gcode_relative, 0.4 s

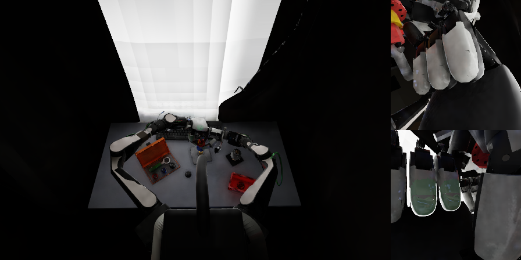R 416 -5 126, -67 72 19, -74 -68 -1, 21, tips 38 93 75, 40 49 82, 18 74 8, 34 71 -5, 48 69 -18. L 414 -2 173, -61 -29 -74, 40 -92 3, 43, tips 28 -104 90, 32 -38 97, 16 -73 20, 28 -76 2, 48 -71 -4. Camera -169 15 1170, 55 1 -83, 2 -100 0

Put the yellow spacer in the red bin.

T1 G91 G1 X-0.9 Y-0.5 Z-1.9 A-0.8 B0.1 C-0.2 S7.0
T2 G91 G1 X-0.1 Y0.0 Z-2.8 A-0.1 B0.0 C0.1 S18.1
T2 M100 (thumb) 0.7 4.3 -0.8
T2 M100 (index) 0.2 -3.5 -1.0
